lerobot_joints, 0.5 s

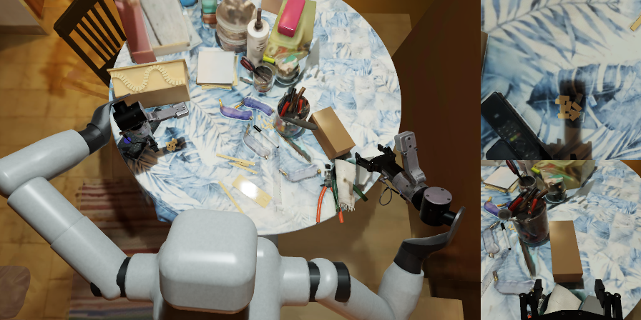R joints -29 43 57 -119 21 57 64, 359 -430 240, 74 32 -60, 38 -93 -3, 71. L joints -115 44 140 -94 -68 48 -30, 438 272 85, 7 -1 -100, -88 -46 -6, 16. Camera 40 -45 1177, 29 1 -96, 2 -100 0
{"right_j1.pos": -28.5, "right_j2.pos": 43.1, "right_j3.pos": 57.2, "right_j4.pos": -118.6, "right_j5.pos": 20.8, "right_j6.pos": 56.9, "right_j7.pos": 63.8, "right_grip.pos": 100, "left_j1.pos": -115.3, "left_j2.pos": 44.3, "left_j3.pos": 140.1, "left_j4.pos": -94.0, "left_j5.pos": -68.1, "left_j6.pos": 48.3, "left_j7.pos": -29.8, "left_grip.pos": 23}

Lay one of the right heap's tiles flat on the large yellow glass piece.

{"right_j1.pos": -28.5, "right_j2.pos": 43.1, "right_j3.pos": 57.2, "right_j4.pos": -118.6, "right_j5.pos": 20.8, "right_j6.pos": 56.9, "right_j7.pos": 63.8, "right_grip.pos": 100, "left_j1.pos": -119.1, "left_j2.pos": 51.5, "left_j3.pos": 144.7, "left_j4.pos": -94.5, "left_j5.pos": -56.9, "left_j6.pos": 46.2, "left_j7.pos": -41.6, "left_grip.pos": 22}
